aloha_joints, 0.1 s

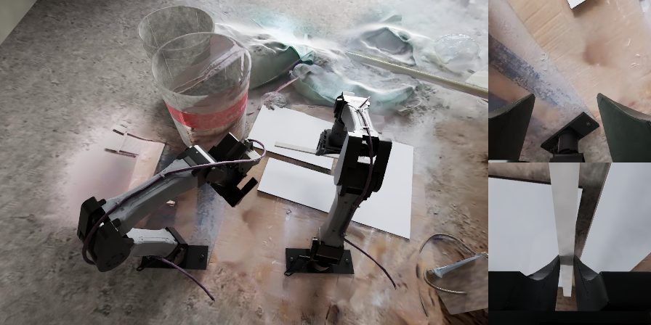R joints -10 112 91 -69 0 92, 371 -261 81, 0 -1 -100, -98 21 0, 18. L joints -45 69 60 -57 1 1, 172 58 143, 28 -30 -91, -72 -69 1, 86. Camera -187 -4 896, 53 2 -85, 3 -100 -1
[-0.785, 1.202, 1.045, -0.992, 0.013, 0.017, 0.99, -0.178, 1.959, 1.591, -1.205, 0.007, 1.611, 0.21]

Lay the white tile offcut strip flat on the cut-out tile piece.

[-0.785, 1.202, 1.045, -0.992, 0.013, 0.017, 1.00, -0.119, 2.070, 1.754, -1.267, -0.001, 1.656, 0.00]
